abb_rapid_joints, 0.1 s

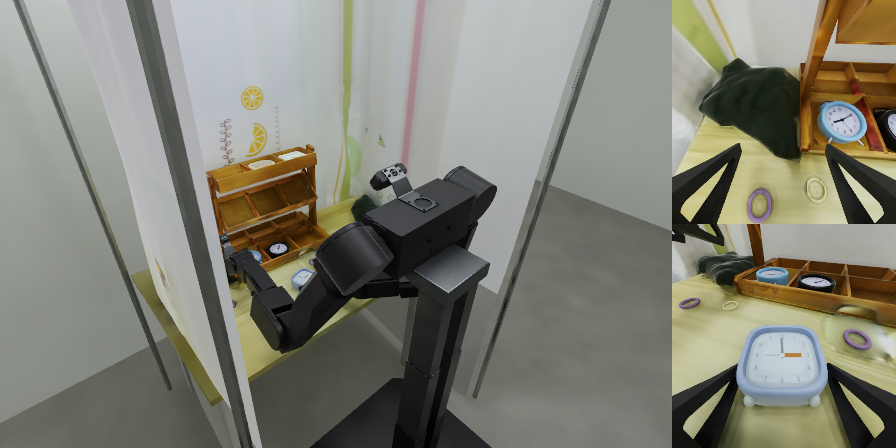R joints -10 7 48 -78 -18 -29 13, 556 -3 28, 88 25 -41, 28 -96 1, 97. L joints 29 -9 -11 67 12 4 -41, 734 223 113, 79 -2 -61, -3 -100 -1, 97. Torso joints 40. Base. Camera -352 649 1045, 63 -54 -56, -65 -76 0
T_ROB_R: MoveAbsJ [-9.9,6.8,48.5,-77.7,-17.6,-29.0,12.6], vmax, fine, tool0;
T_ROB_R: g_MoveTo 96.7;
T_ROB_L: MoveAbsJ [28.6,-8.8,-10.6,66.8,11.9,4.4,-41.5], vmax, fine, tool0;
T_ROB_L: g_MoveTo 97.0;
Set_torso [40.0];
Set_base [0.0,0.0,0.0];

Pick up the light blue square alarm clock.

T_ROB_R: MoveAbsJ [-10.2,6.6,48.4,-76.8,-17.7,-28.8,12.4], vmax, fine, tool0;
T_ROB_R: g_MoveTo 95.7;
T_ROB_L: g_MoveTo 97.6;
